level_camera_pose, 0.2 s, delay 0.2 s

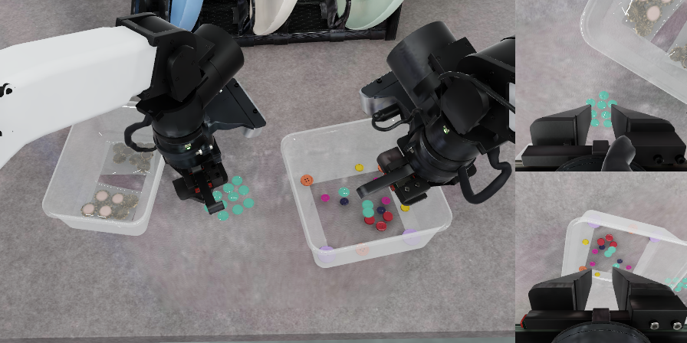R 150 608 370, -11 97 22, -90 0 -44, 23. L -92 660 403, 7 100 -1, -37 4 93, 22. Camera 717, -3 84 54, 100 3 0
R537652343489597522410500456023 L477665351507600499463504593022

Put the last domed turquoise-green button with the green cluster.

R528656351499600509409502460022 L469653342524596510458501591029
